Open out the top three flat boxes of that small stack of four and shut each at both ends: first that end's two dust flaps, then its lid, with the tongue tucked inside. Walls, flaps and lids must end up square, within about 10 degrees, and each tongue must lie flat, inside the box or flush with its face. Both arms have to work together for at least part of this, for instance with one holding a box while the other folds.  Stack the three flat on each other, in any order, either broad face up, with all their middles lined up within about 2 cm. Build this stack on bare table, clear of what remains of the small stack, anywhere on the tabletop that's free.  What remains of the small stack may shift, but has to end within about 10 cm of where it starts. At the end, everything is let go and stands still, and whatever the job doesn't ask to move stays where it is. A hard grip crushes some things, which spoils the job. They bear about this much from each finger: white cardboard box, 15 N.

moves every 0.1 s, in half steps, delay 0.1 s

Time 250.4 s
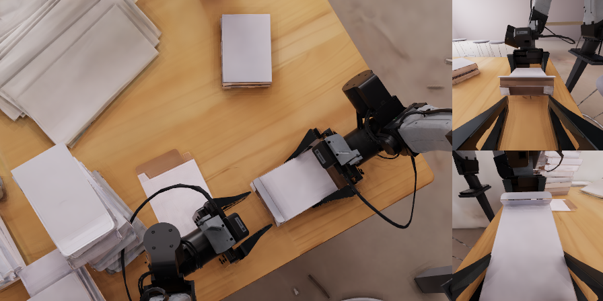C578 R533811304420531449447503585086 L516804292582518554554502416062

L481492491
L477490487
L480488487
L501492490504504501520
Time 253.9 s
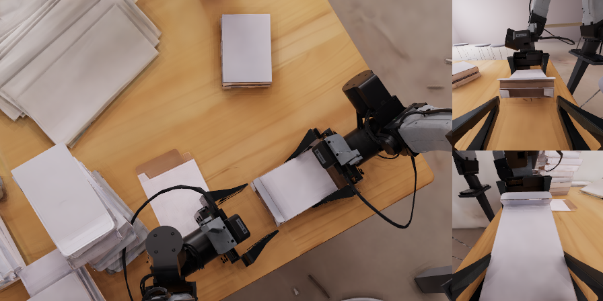C578 R533811304420531449447503585086 L516804293582515555555505416088

L498504496497500500495
L498504496497500500495
L498502496497500500495
L500502497499500499495
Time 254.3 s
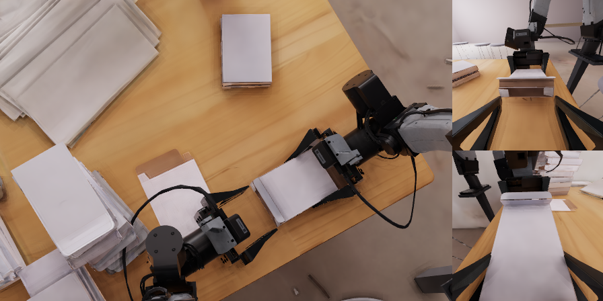C578 R533811304420531449447503585086 L516804293582516554555503416082

L500500497500500500495
L499500499500500500495
L500500497500500500495
L500500497500500500495
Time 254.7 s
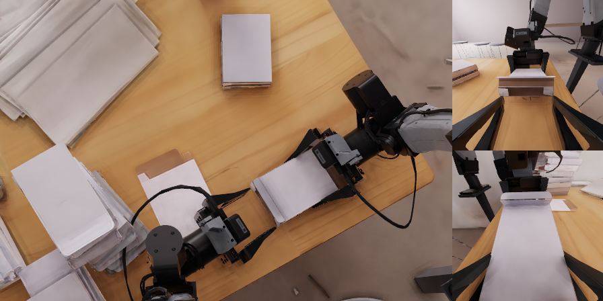C578 R533811304420531449447503585086 L516804293582516554555503416074

L500500497500500500495
hold
hold
hold
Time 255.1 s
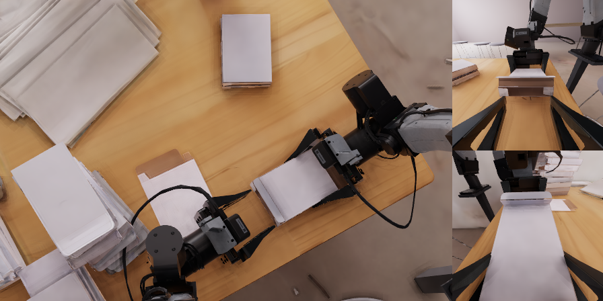C578 R533811305420531449447503585086 L516805292582516554555503416069

hold
hold
L503500503500500500495
L507500507500500500495
L507502510500500500495
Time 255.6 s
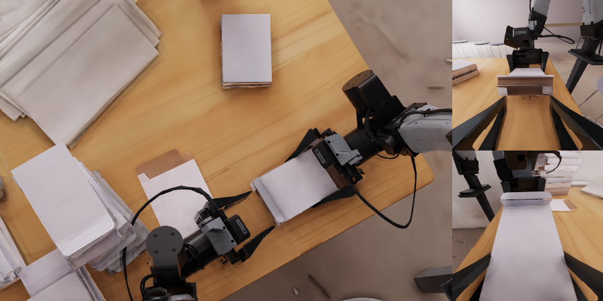C578 R533811305420531449447502585086 L516805292582516554555503416065

L509502511
L510502512
L510504515
L509504514
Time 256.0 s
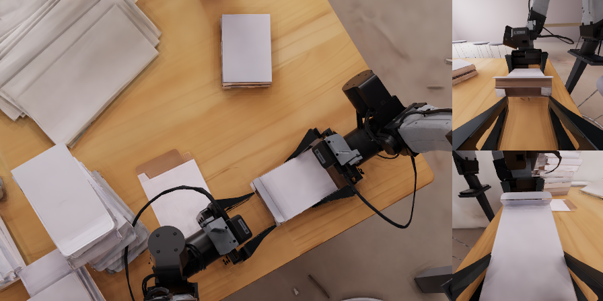C578 R533811305420531449447502585086 L517805292583516554554502416062

L508502515
L506502514
L506500514
L506500514
